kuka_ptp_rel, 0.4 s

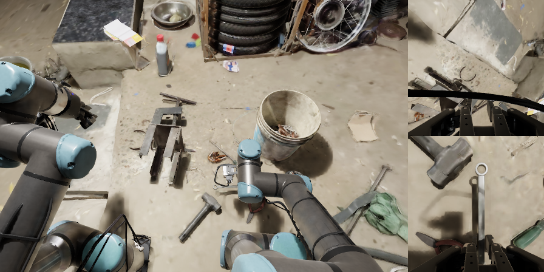R joints 85 -106 148 -132 -95 84, 282 -198 57, -1 -9 -100, 100 2 -1, 19. L joints 73 -126 111 -103 -82 38, 377 342 437, 49 -1 -87, 70 60 39, 30. Camera -88 -15 989, 56 -1 -83, -1 -100 1

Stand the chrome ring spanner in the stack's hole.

R: PTP_REL {A1 -0.22, A2 -0.13, A3 0.15, A4 -0.03, A5 0.00, A6 -0.22}
R: GRIP(0.4)
L: GRIP(29.5)
